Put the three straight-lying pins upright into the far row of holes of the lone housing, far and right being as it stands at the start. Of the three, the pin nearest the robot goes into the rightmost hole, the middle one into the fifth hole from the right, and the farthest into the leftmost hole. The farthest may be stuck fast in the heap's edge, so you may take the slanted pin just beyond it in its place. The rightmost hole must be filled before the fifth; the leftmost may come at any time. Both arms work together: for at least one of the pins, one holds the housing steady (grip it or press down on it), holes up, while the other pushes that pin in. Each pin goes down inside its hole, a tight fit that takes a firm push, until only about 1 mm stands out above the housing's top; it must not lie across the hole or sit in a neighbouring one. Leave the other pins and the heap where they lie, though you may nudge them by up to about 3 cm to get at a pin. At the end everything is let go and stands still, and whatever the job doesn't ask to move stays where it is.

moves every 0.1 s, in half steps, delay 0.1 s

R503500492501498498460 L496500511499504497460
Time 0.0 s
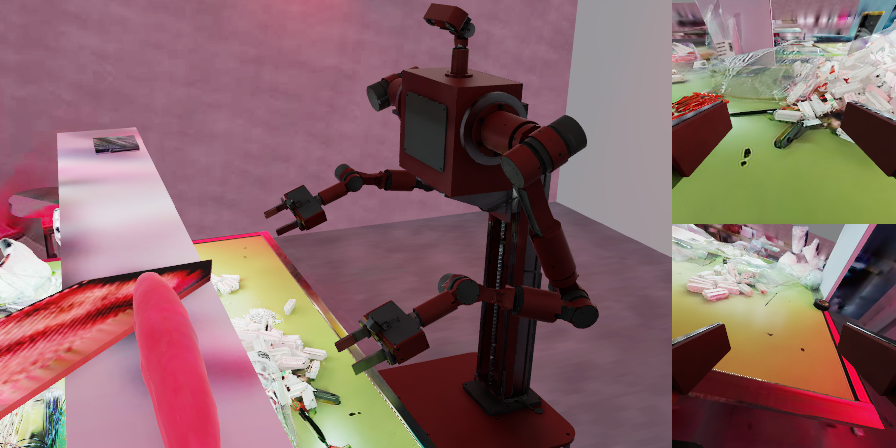C520 R448701788412535467457473586092e578684857 L503700583412536468466502594092e639695631

R510496478501494496460 L491496526498508495460
R511496474501494496469 L487496529498510493460
R511496474501494498481 L487496529498510493460
R511496474499494497495 L487496529498508495479
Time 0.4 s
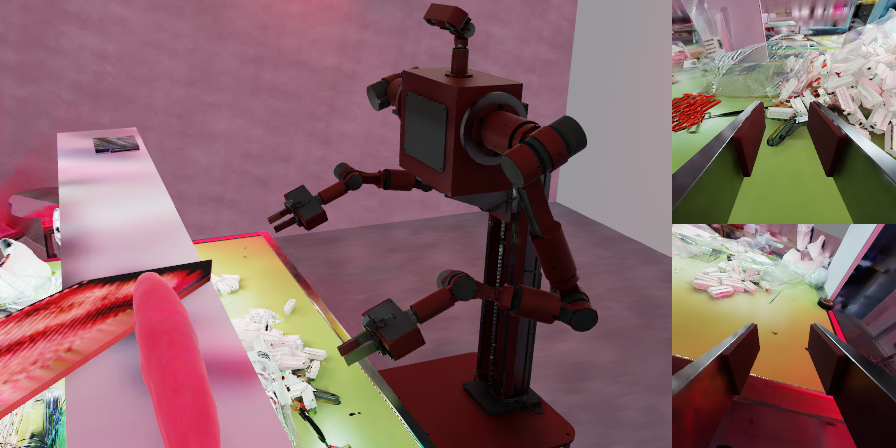C520 R450701785414538465454473585038e576684857 L501701587413541472472506596021e637696628

R511496476499494496500 L487496529498508495493
R509496482 L492496523497506497500
R507498479501496498500 L492496523497506497500
R511498476501494496500 L488496528498508493500
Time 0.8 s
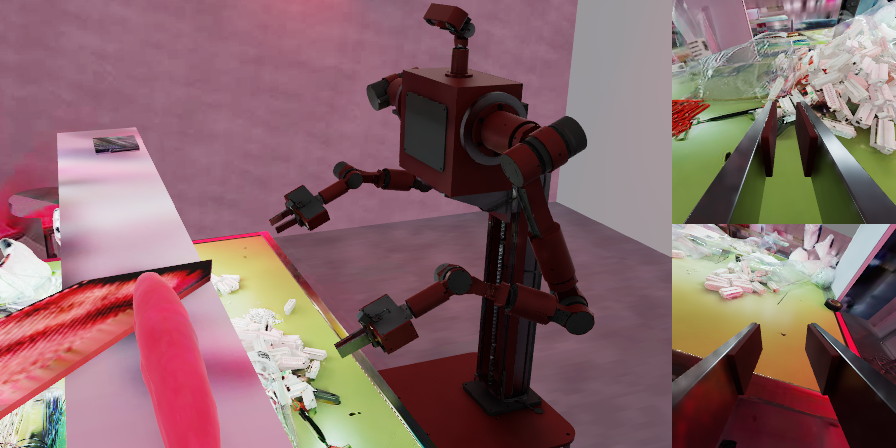C520 R451701782416540463451474583037e574685857 L499701592413544476477509597015e635697625

R511496476501494496500 L487496529498510493500
R511496476501494496500 L487496529498510495500
R511496474501492498500 L487496529498510495500
R511496474501494498500 L487496529498508495500
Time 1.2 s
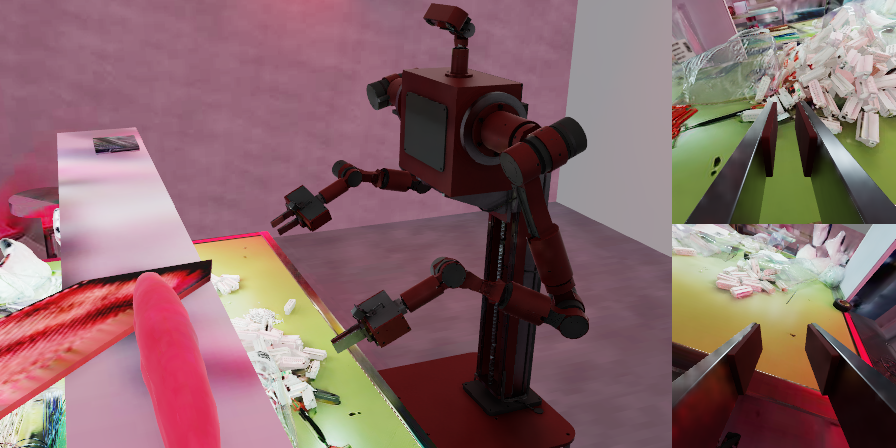C520 R453701777419543460446474580037e572686857 L497701598415548481485513598014e631697622

R509496482499496497500 L492496523499506496500
R507496481499494497500 L492496523499506496500e483502481
R510498478501494496500 L488496528498508495500
R511498474501494496500 L487496529498510495500
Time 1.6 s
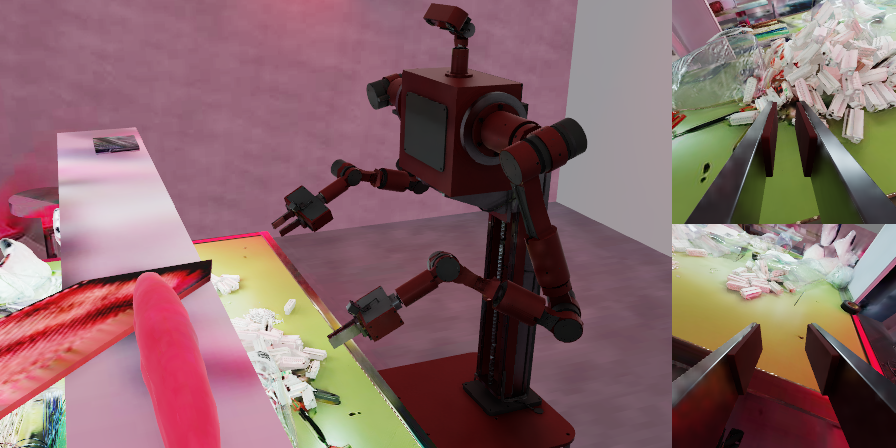C520 R454701774422545458443475578037e569687857 L495701603416552484490515598014e627698618

R511496474501494496500 L487496529498510495500
R511496476501494496500 L489496530498508493500
R511496476501494498500 L487496529498508493500
R509496480 L490496522499508497500
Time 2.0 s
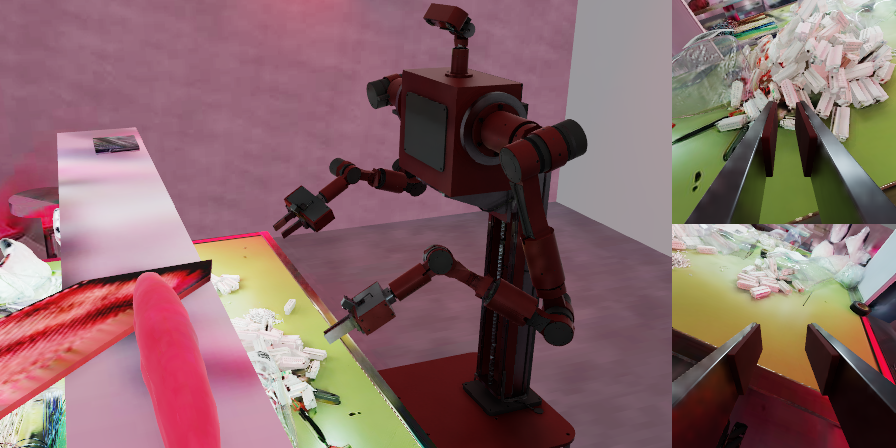C520 R456701770424548455440475576037e566688856 L492701608418556488498518598014e622698615

R509498480499496497500 L492496523499508497500
R511498476499494496500 L490496528498508495500
R511498476501494496500 L487496529498508493500
R511496476501494496500 L487496529498508493500
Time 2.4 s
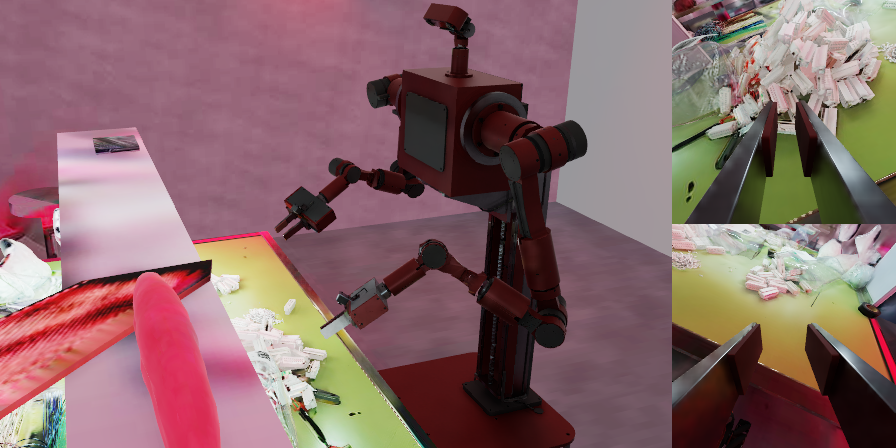C520 R457701767427550454437476574037e564689854 L491701612420560491504520598014e616699614

R511496474501492496500 L487496531498510495500
R511498474501492496500 L487496531498510495500
R509498482 L490496522498506495500
R509496482499496497500 L492496523498506495500
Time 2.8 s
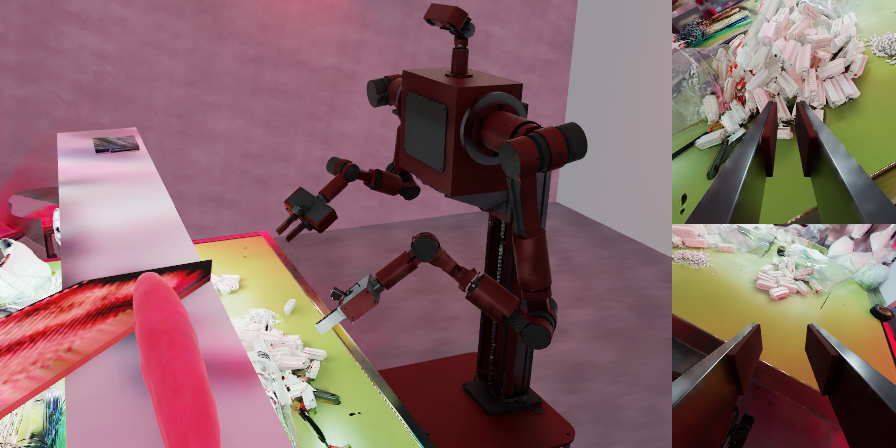C520 R459701763430553451433477571037e560691853 L488701617423563494511522597014e609699612

R511498476501494498500 L490498528498508495500
R511498474501494498500 L487498529498510495500
R511498476501494496500 L487496529498510495500
R511498476501494496500 L487496529498510493500
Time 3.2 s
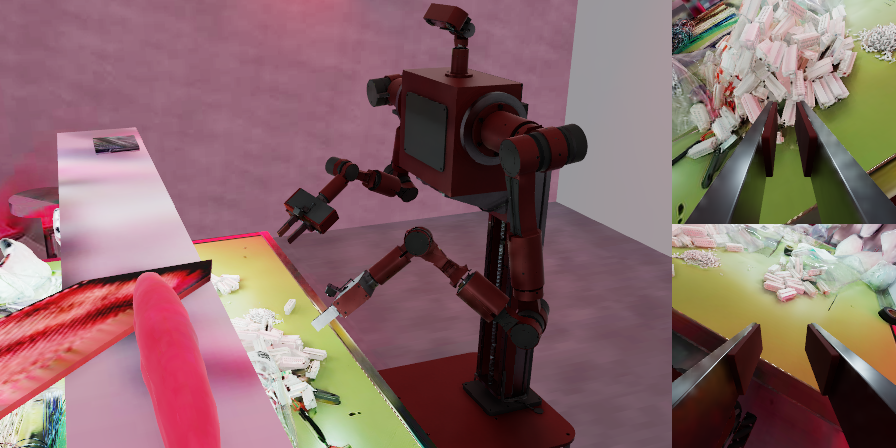C520 R460702759434555449430478568036e558692851 L486701622426567497518524595014e603698612

R511496474499494496500 L487498531498510493500
R509496480 L489496524499506497500
R509498482501496498500 L492496523499506497500
R510500478501494496500 L490498528498508493500
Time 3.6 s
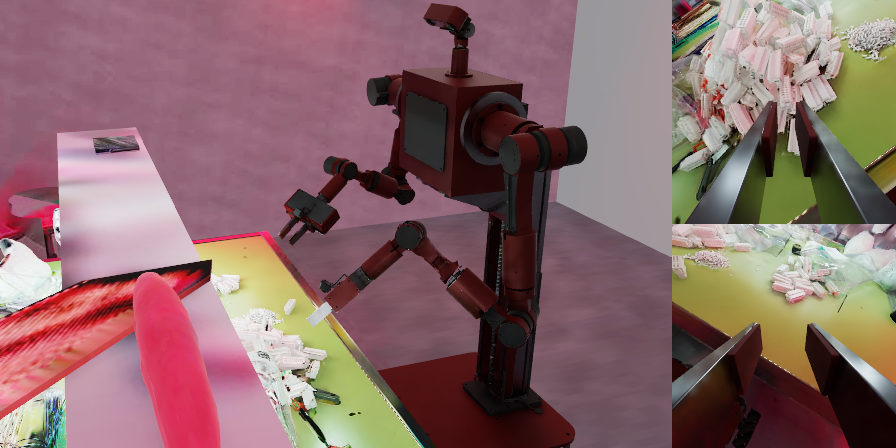C520 R462702756437557448427479566036e555693848 L484701627429570500524525594014e596697611

R511498476501494496500 L487498529498510493500
R511498474501494498500 L487496531498510495500
R511498474501492498500 L487496531498508495500
R511498476501492496500 L487498529498508493500
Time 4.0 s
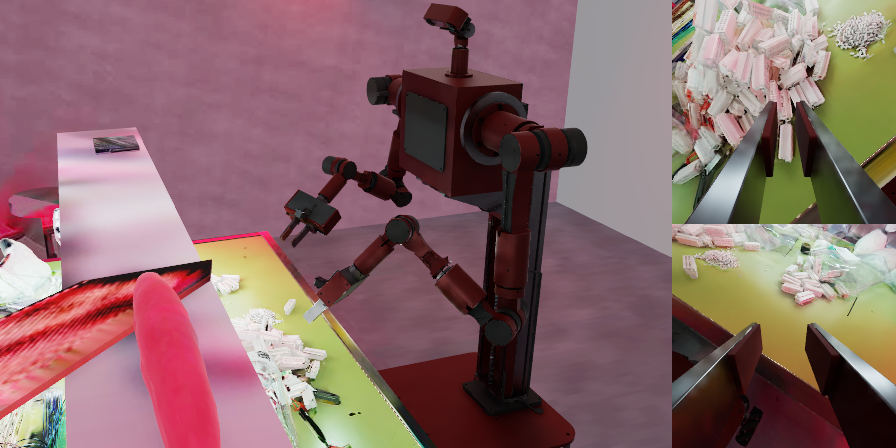C520 R463702751440559446424480562036e553694845 L482702632433574503532525591014e589696611

R509498482 L492498523499506496500
R509498482501496498500 L490496522499508497500
R510500478501494496500 L488498528498510495500
R511498476499494496500 L487498531498508493500
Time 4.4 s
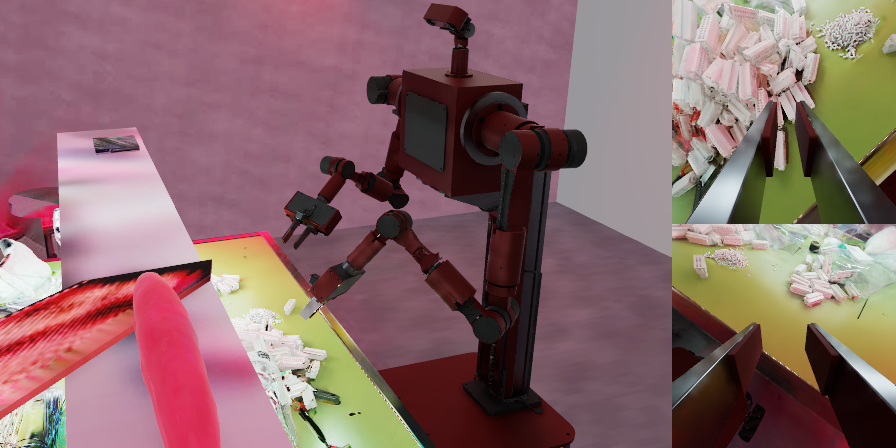C520 R465702748444561444422482559036e550695843 L480702637437578505538525589014e583695612

R511498476499494497500 L489498532498508493500
R511500474501494498500 L487496529498510495500
R511500474501494496500 L487496529498510495500
R509498482 L492496523499506496500
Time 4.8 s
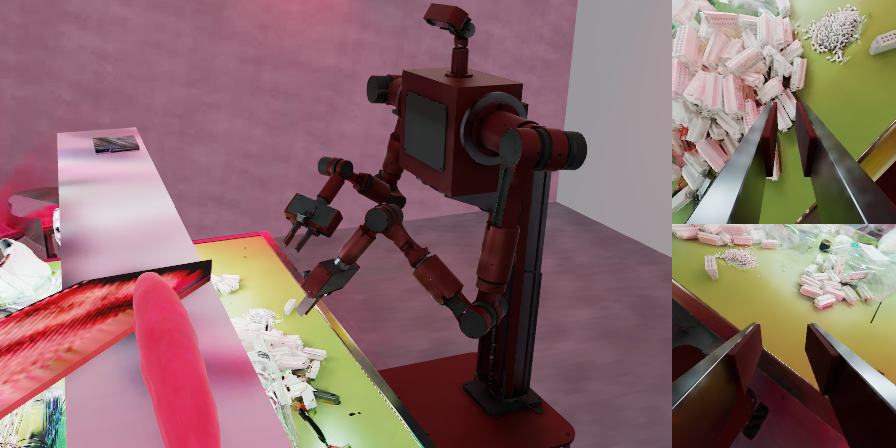C520 R466703744447563443419483556036e547696840 L477703642442581507545525586014e576693613

R509498482501494498500 L491498524499508496500
R510500478501492496500 L487500529498510495500
R511500476501494496500 L487498529498508495500
R511500476501494498500 L487498529498508495500
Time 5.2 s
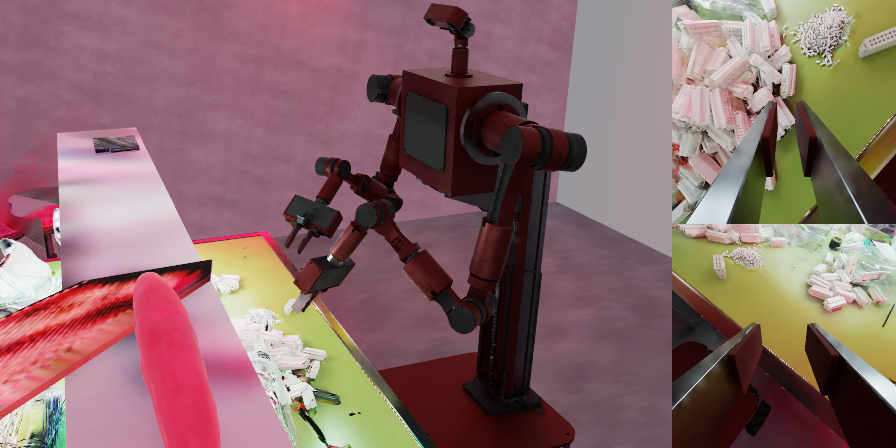C520 R468704740451565442417485553036e544697837 L475703647446584509551524583014e570690615

R511500476501494498500 L487498531498510495500
R511502476501494496500 L487498531498510493500
R509500482 L492498523498508495500
R509500482501496498500 L492498523497508497500
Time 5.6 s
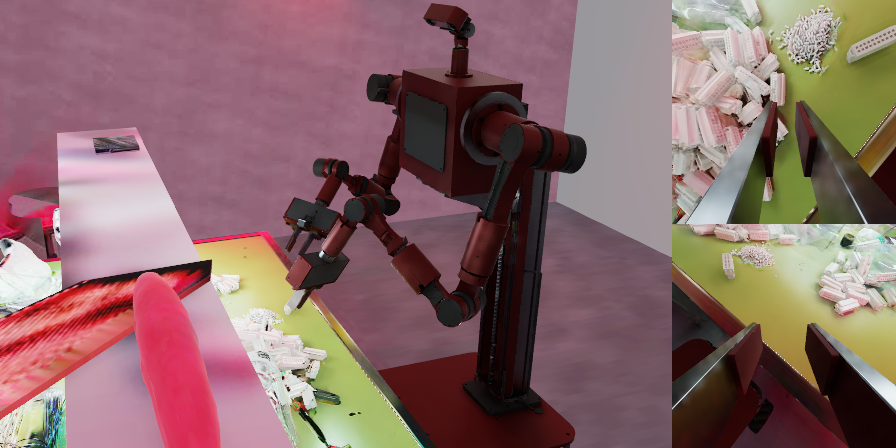C520 R469705737455567441415486550036e541698833 L472704651451587510557523579014e564688617

R510502478501494496500 L488500528498508495500
R509500476501492496500 L487498531498508493500
R508500477501492498500 L487498531498510493500
R510502478501494498500 L487498529498510495500
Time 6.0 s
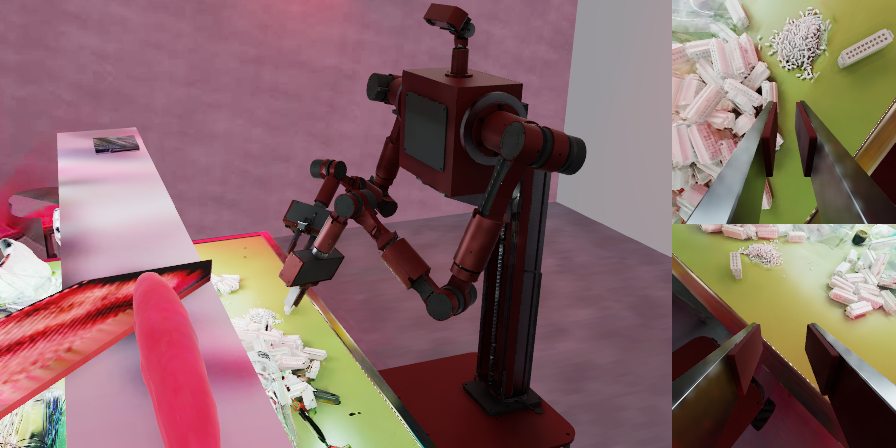C520 R470706733459569440412488546036e539698830 L470705656457590511563522574014e558685619

R511502476501494496500 L487500529498508495500
R509500482 L491498524499506496500
R507500481499496497500 L491498524499508496500
R510504478499494496500 L488502528498510495500
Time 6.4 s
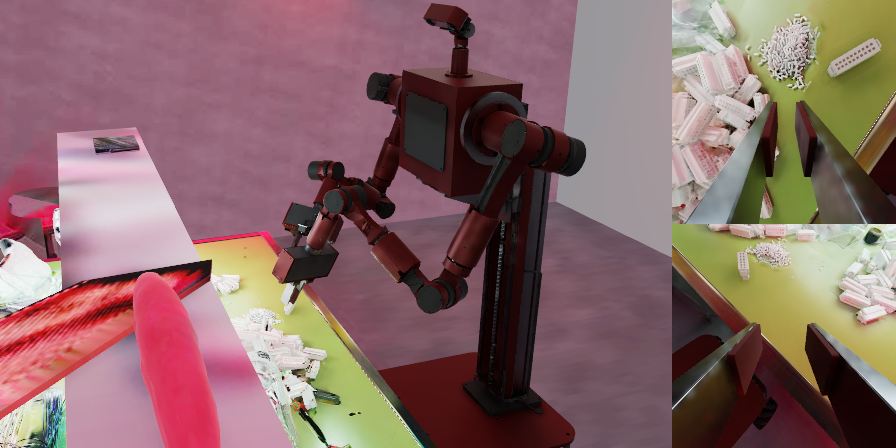C520 R471707729462570439411490544036e537699827 L468706661462592511568520570014e553682622

R510504478501494496500 L485500529496510494500e477486528
R508502477501494498500 L487500529496508494500e477484530
R508502477501492498500 L487500531498508493500
R510504478501492496500 L487500529498510493500
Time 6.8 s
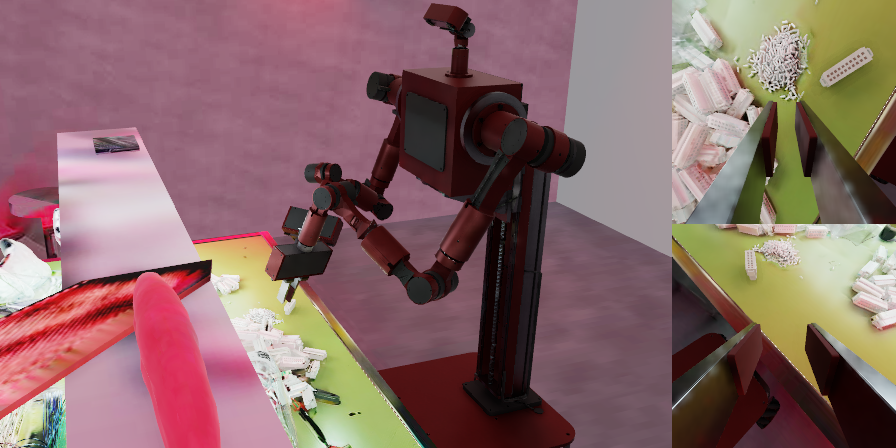C520 R472709726467572438409492540036e535699824 L465707666468594511574518565014e548678626

R509502482 L490498522499506497500
R506502483501496498500 L490500522499506497500
R507506481501494498500 L488502528498510495500
R508506477501494498500 L487502529498510493500
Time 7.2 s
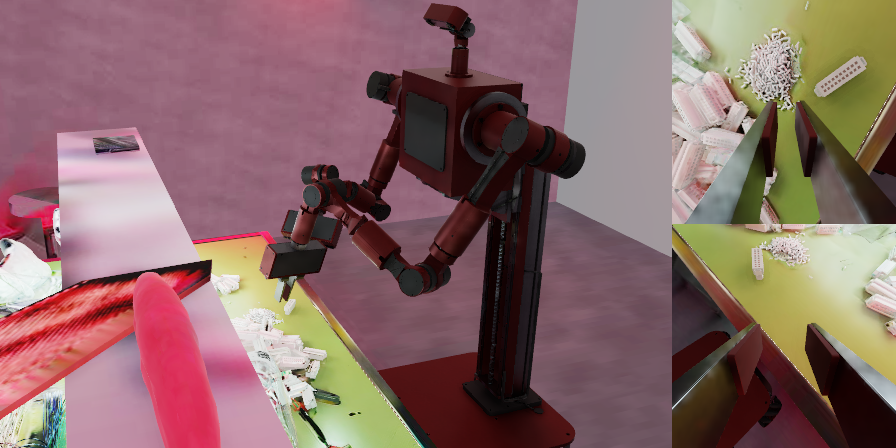C520 R473710723471573438407494536036e533699822 L463708670472596511578516561014e544675629

R508506477501494496500 L487502529498510493500
R508506477501494496500 L485500531498510495500
R507506479501494496500 L485500529498508495500
R506502483 L490500522497506497500
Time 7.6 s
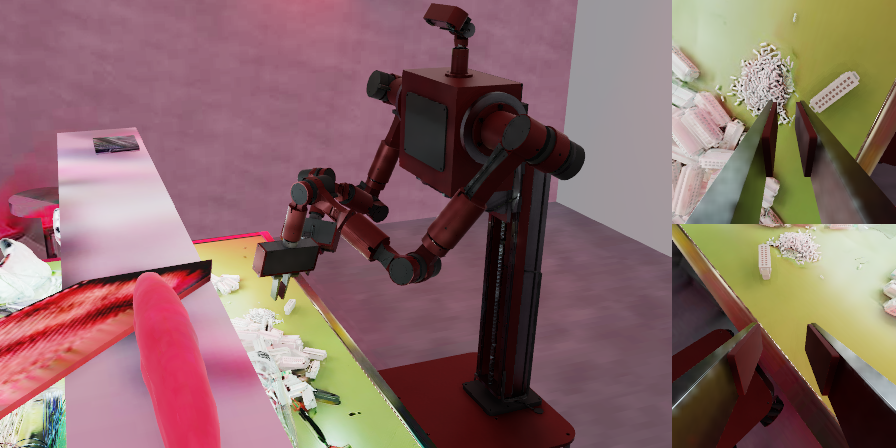C520 R473713719475575438406496533036e530699819 L460709675479597510583512555014e538670632

R506504483501494498500 L490502522497506497500
R507508481501492498500 L489504526498508493500
R505508481501494498500 L485504529498510493500
R507508481501494496500 L485504529498510495500e482474532
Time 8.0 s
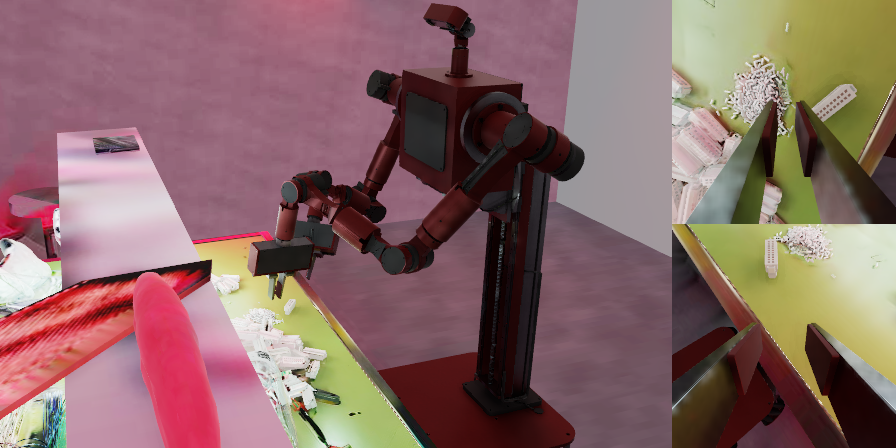C520 R474715716479576438405498530036e528698817 L458711679484598509586509550014e534665636

R507508481501494496500 L486504527498508495500e483476530
R504506482501494498500 L489504526498508495500
R505506485501494498500 L490502522499508497500
R506502489 L493498514
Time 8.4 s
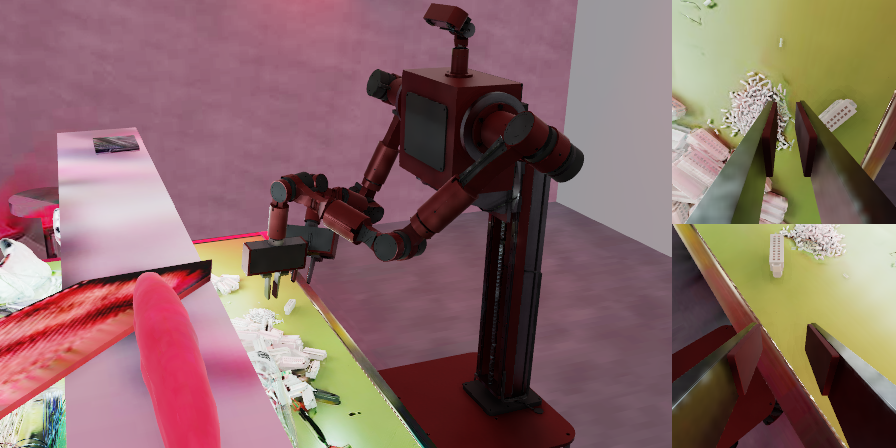C520 R474717713483577438403500526036e527698815 L456713683489599508589506545014e531659641

R504496495 L493500513499504497500
R504496495 L493506514497506497500
R504496495 L492504516499506497500
R504496495 L495504515
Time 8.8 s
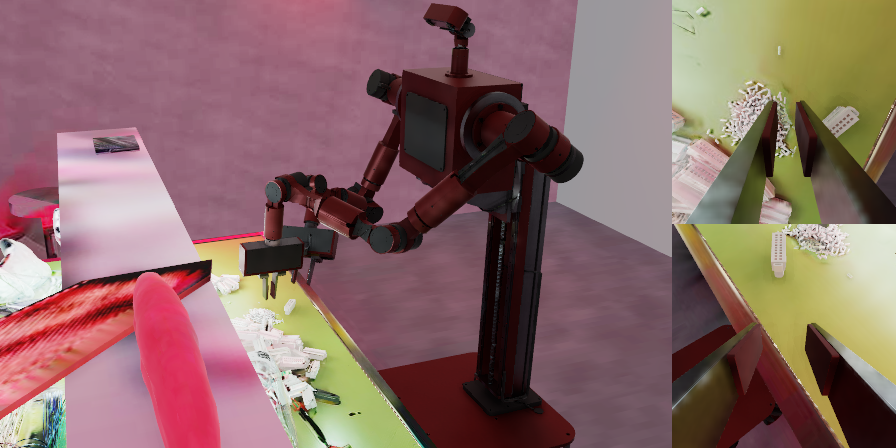C520 R474717713484577438403500526036e526698814 L455714685492599507591504542014e528656643

R506496496 L493504513499504497500
R503498499 L494504511
L493500513500504500500
L495502513498504499500
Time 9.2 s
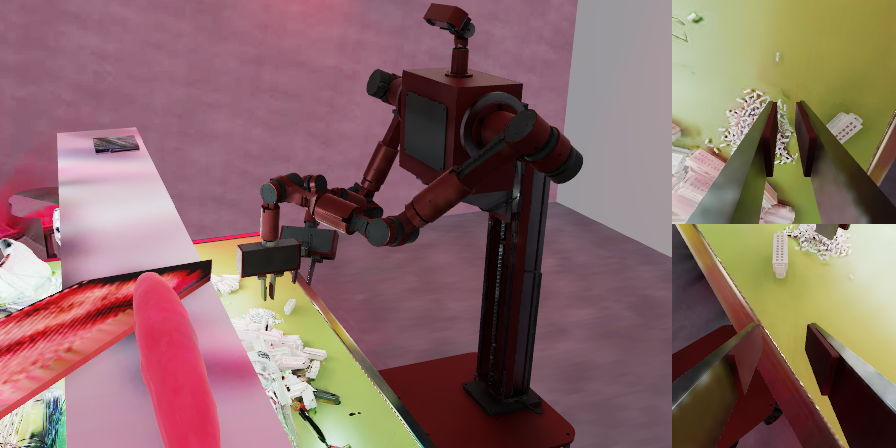C520 R474717712484577438403500525036e526698814 L454716686494600506592503540014e527653645

L496502511498504499500
L495500509
L497500509501502498500
L497500509
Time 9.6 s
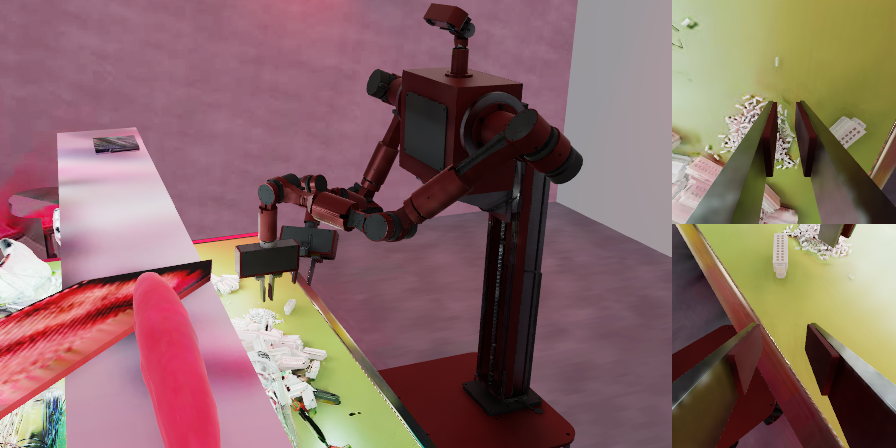C520 R474717712484577438403500525036e526698814 L453717687496600506592501538014e526650647

L495498509
L497500509500504500500
L497500509
L497500509
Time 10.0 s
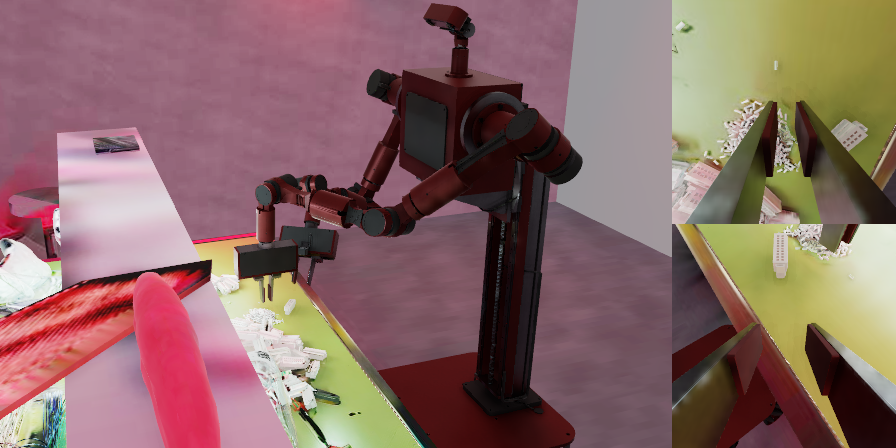C520 R474717712484577438403500525036e526698814 L453718688497600506593501537014e524648648

L497500509498502499500
L497500509
L495498509
L495500507500504500500
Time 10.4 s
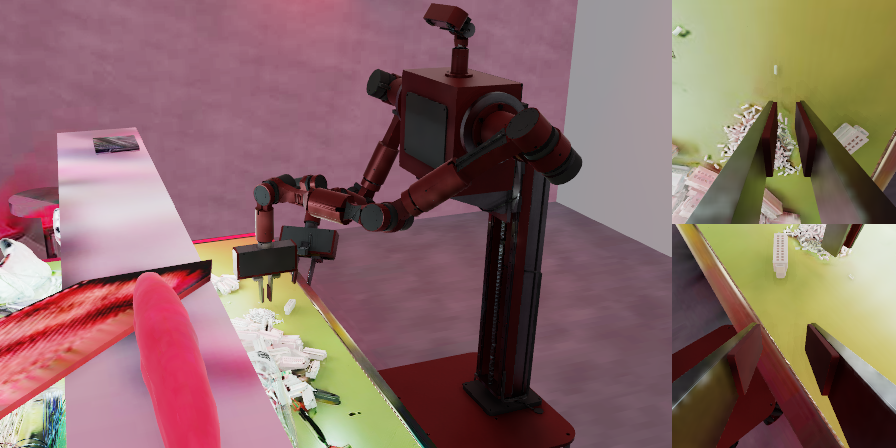C520 R474717712484577438403500525036e526698814 L452718689498600505593500536014e524646650

L497500508
L497498508
L497498508
L498496506
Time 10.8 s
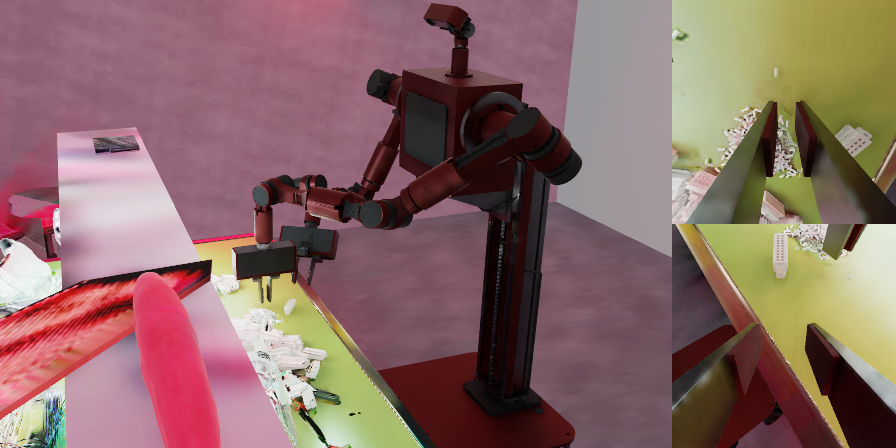C520 R474717712484577438403500525036e526698814 L452719689498600505594500535014e523645651

L498496506
L498498506
L499498504
hold
hold
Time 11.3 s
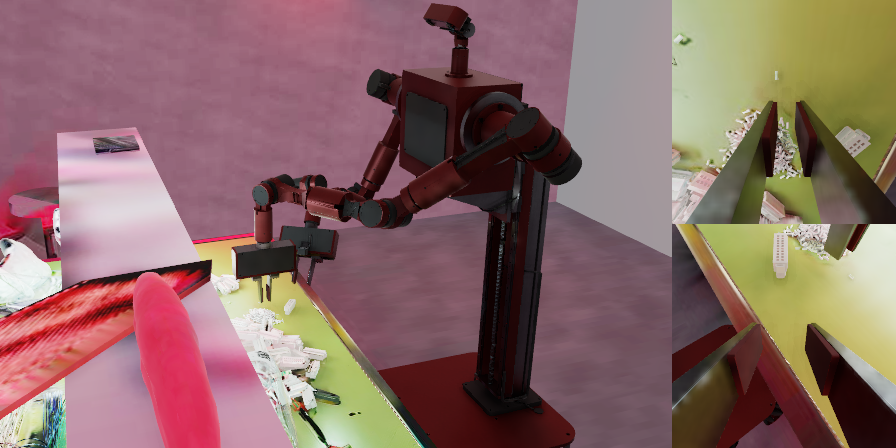C520 R474717712484577438403500525036e526698814 L452718690498600505594500535014e523644651

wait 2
L501506504499500497493
L502512507499500497493
L499510508
L500510506
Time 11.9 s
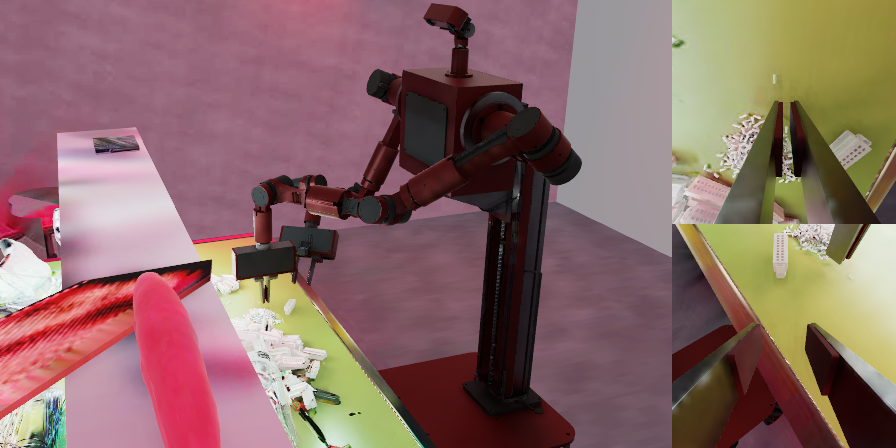C520 R474717712484577438403500525036e526698814 L452720691499600504594499535005e523642653

L501506503e504508499
L502506501e503508497
L500510500
L500508500
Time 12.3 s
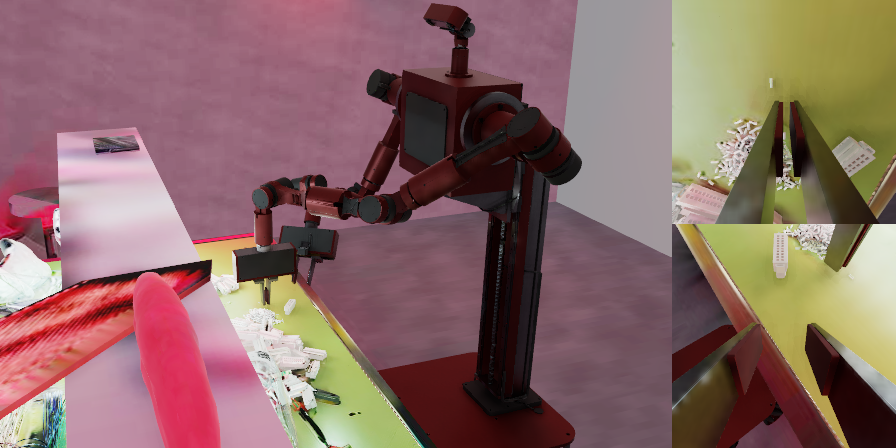C520 R474717712484577438403500525036e526698814 L452722691499600505594499535005e523642653

L500506500
L500508500
L500506500
L500502500
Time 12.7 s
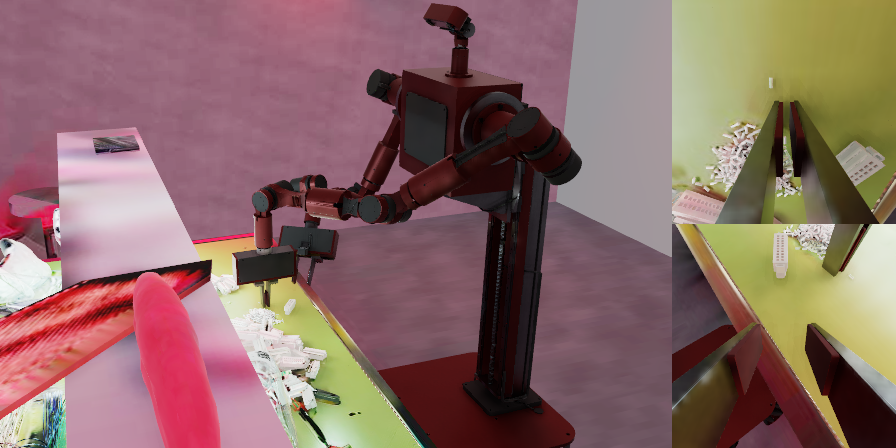C520 R474717712484577438403500525036e526698814 L452724691499600505594499535005e523643654

L501502496
L502502494e505516491
L503504497
L504504495
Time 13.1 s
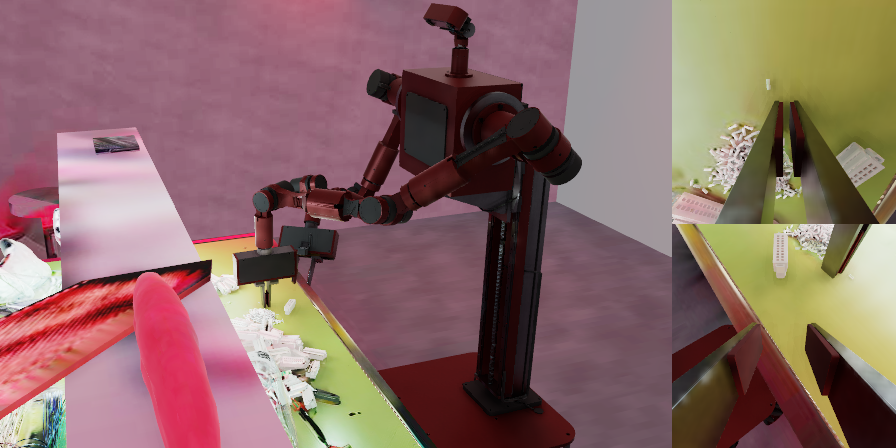C520 R474717712484577438403500525036e526698814 L452724691499600505594499534005e523643653

L502502494
L501502496
L501502496
L502500494
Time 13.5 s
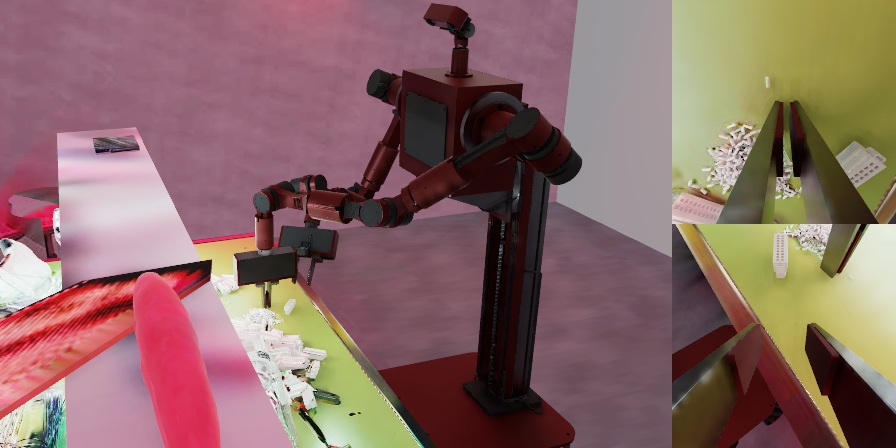C520 R474717712484577438403500525036e526698814 L452724691499600506594499534005e524645652

L502500494
L502502494
L502502494
L501500496
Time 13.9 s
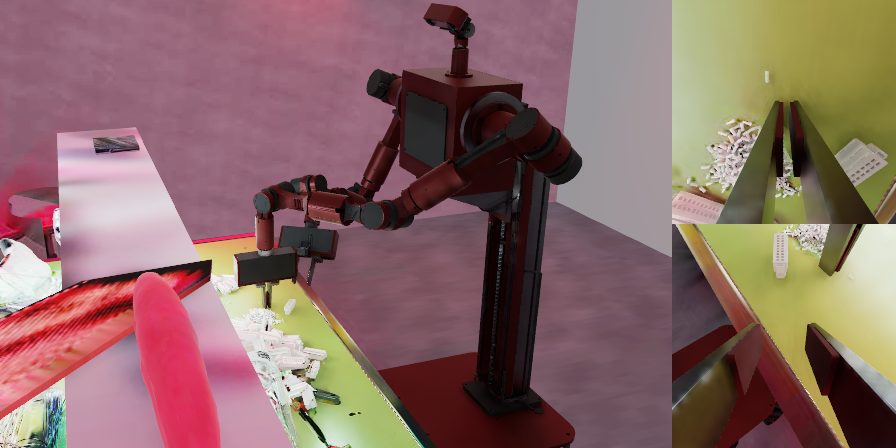C520 R474717712484577438403500525036e526698814 L453724690499600506594499534005e524646652

hold
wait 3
L499500496
L499500496
L499500496
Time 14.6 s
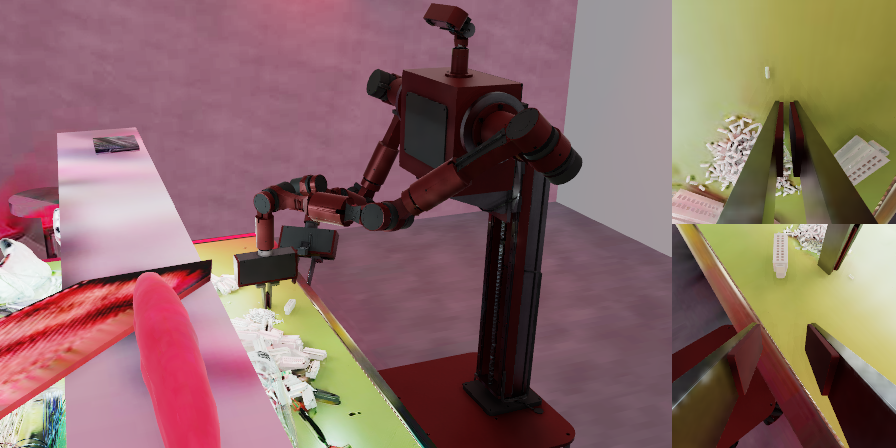C520 R474717712484577438403500525036e526698814 L453724689499600506594499535005e524646651

L500500494
L500500494
L501500496
hold
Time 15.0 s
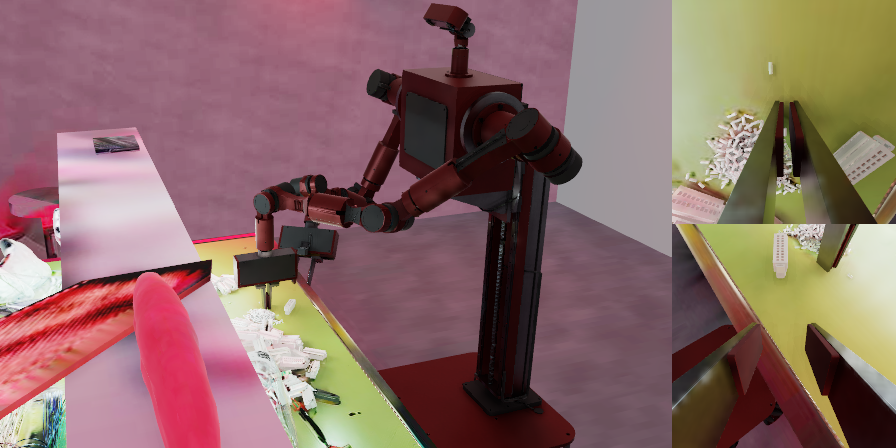C520 R474717712484577438403500525036e526698814 L453724688499600506594499535005e524647650

hold
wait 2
L501500498
L502500494
L501500496
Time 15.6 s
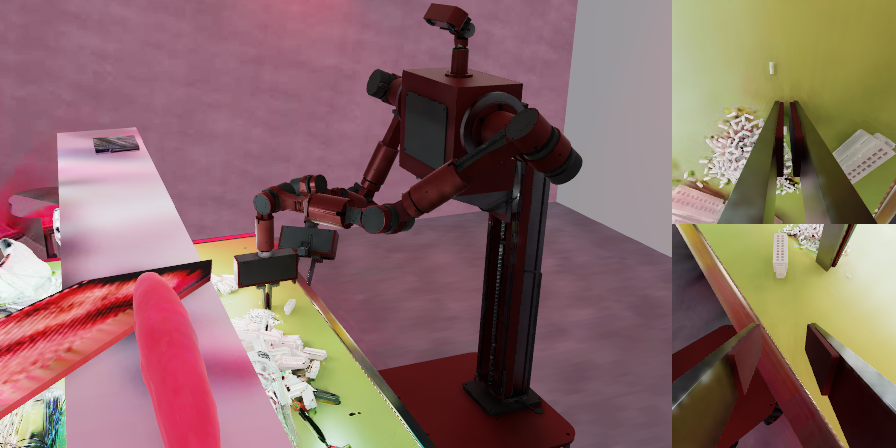C520 R474717712484577438403500525036e526698814 L453724688499600506594499535005e525647650

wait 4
L500502500
L501504498
L501504498
L501504498500500500496
hold
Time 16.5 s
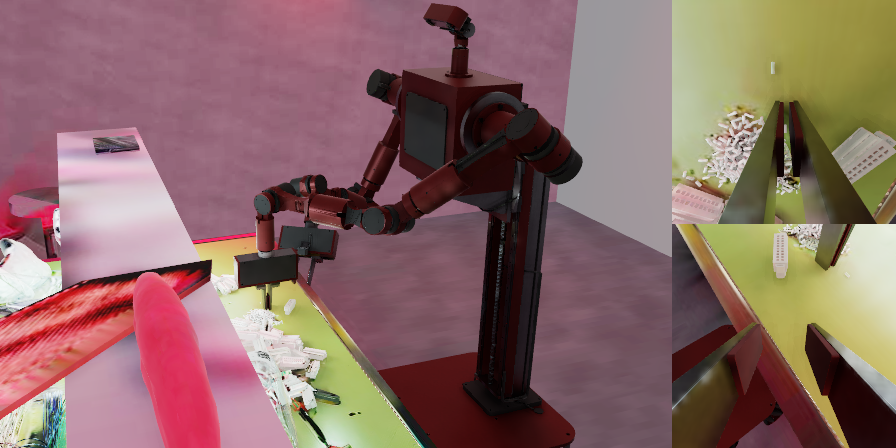C520 R474717712484577438403500525036e526698814 L453724687498600505594500535001e525648649

hold
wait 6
L499490504501502504500
L499478508504504508500
L500486506502504505500
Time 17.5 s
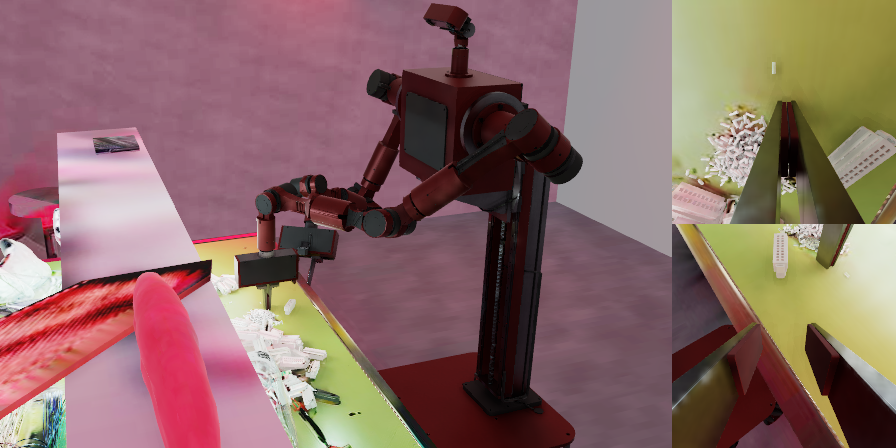C520 R474717712484577438403500525036e526698814 L453722688496600507594502533001e526651648

L499488502500516511500
L499484502502528518500
L503486499502530518500
L503484499503532516500
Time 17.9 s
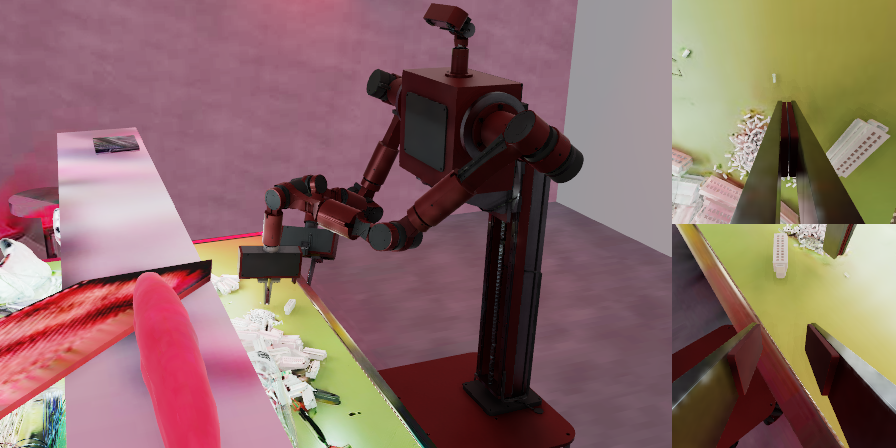C520 R474717712484577438403500525036e526698814 L453719688486599509598512516001e530658643

L501482498500532517500
L501482498498532518500e525534483
L504484499498532518500e527536489
L506484500500530517500
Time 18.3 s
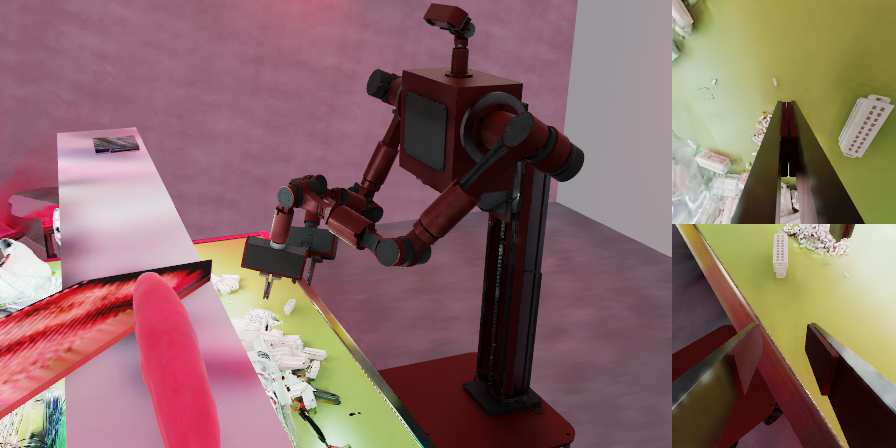C520 R474717712484577438403500525036e526698814 L453714688475596514596526491001e534664636

L505482498498530518500
L505482498497530520500
L504482499498528523500e536538488
L507482498498526525500e544544495
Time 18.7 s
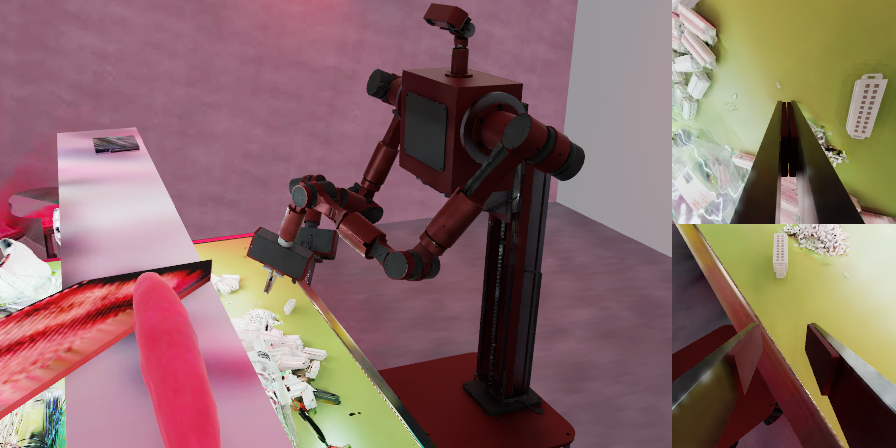C520 R474717712484577438403500525036e526698814 L454710687464592518586540469001e539671630

L509484499501522528500
L507484498504518531500
L509486499510508531500e574558490
L509486499516502531500e591564507
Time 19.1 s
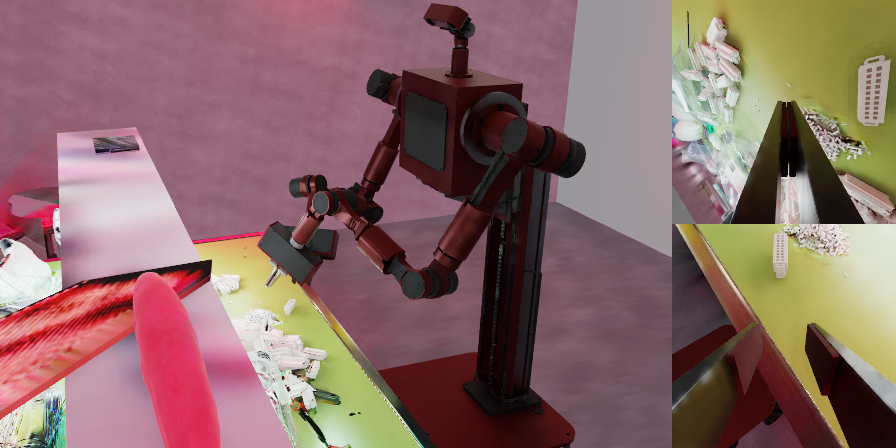C520 R474717712484577438403500525036e526698814 L455706687447580527570559460001e551681626

L511488500518500532500
L511486498516500531500
L511488498516500531500
L511488498518500532500e597542514
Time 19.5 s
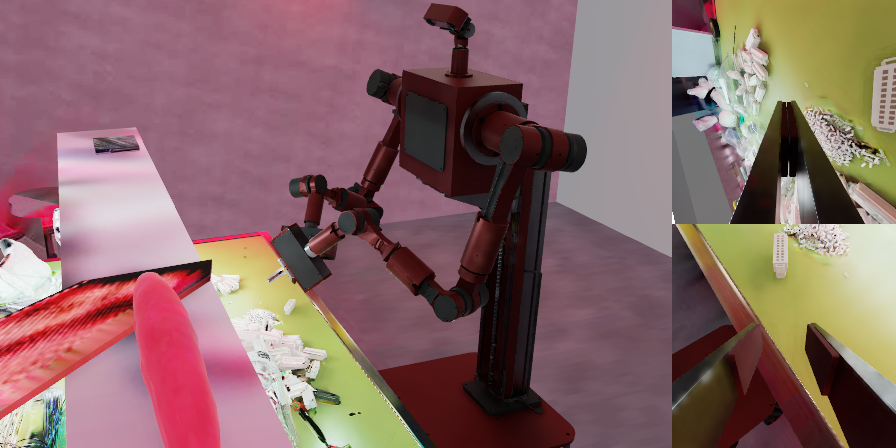C520 R474717712484577438403500525036e526698814 L457702688429560537552580470001e570691625

L513490498516500531500e599538521
L513490500518498532500
L513490498522496527500
L513492498527494520500
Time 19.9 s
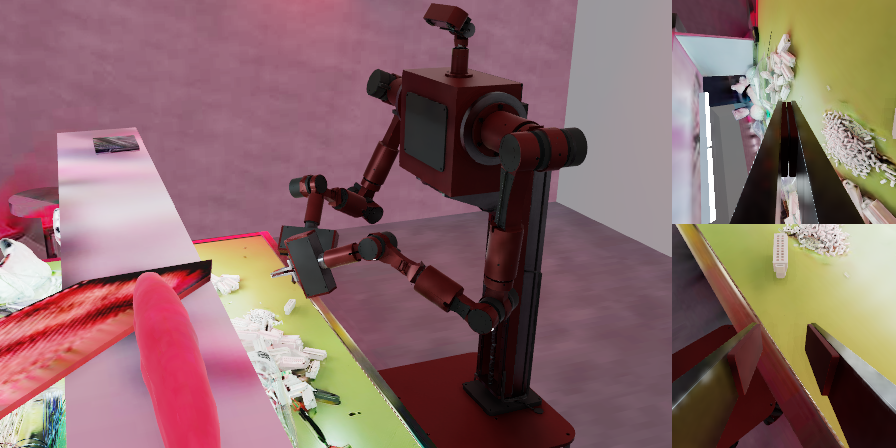C520 R474717712484577438403500525036e526698814 L459699688417535543531594483001e588698627

L511494498532492511500
L511494498537492505500
L511492500537494498500
L511494500537494496500
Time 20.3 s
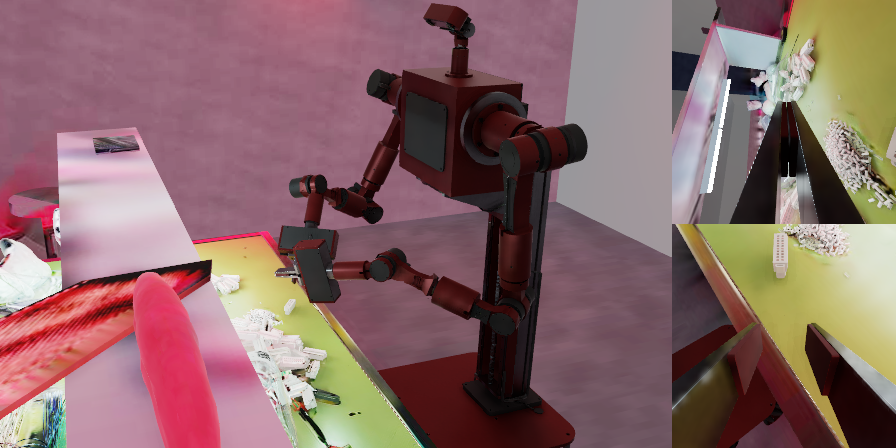C520 R474717712484577438403500525036e526698814 L462698687413520545527596509001e599700631

L509496499537494496500
L509498499536494494500
R499504491 L510498497535496491500
R498506482 L509500499537496492500
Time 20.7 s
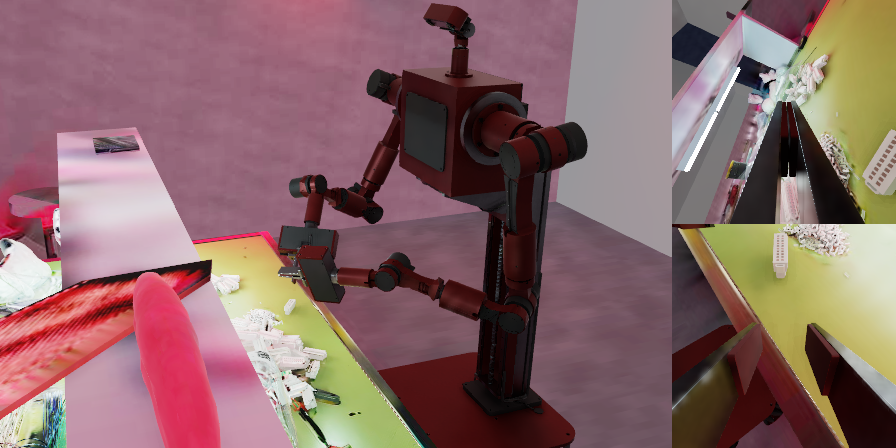C520 R475717711484577438403500525036e526698813 L463697687412511546530588536001e604700634

R497506480 L509504499537496492500
R497504480 L509506499536498489500
R497504480 L507506498534498489500
R497506478 L507508498534498489500
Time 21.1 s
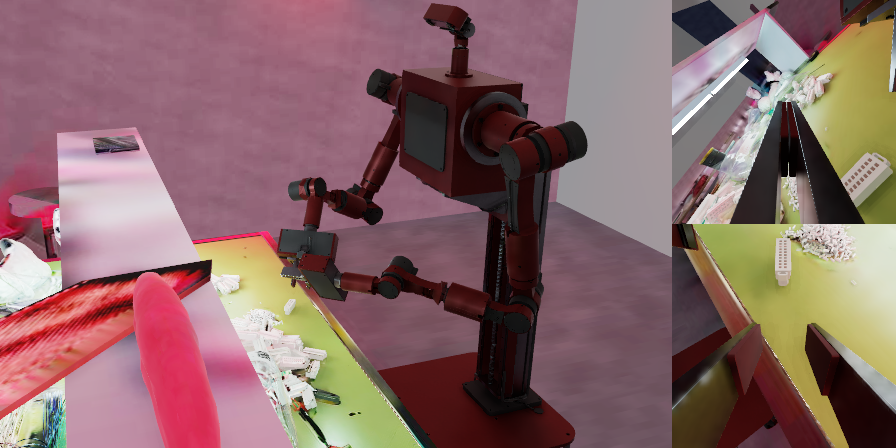C520 R474718707484577438403500525036e525698810 L465698687411505546535572560001e607700634

R497504478 L506510500536498488500
R497504480 L504512499536498488500
R495504479 L503516497534500487500
R497504480 L503516499532500488500
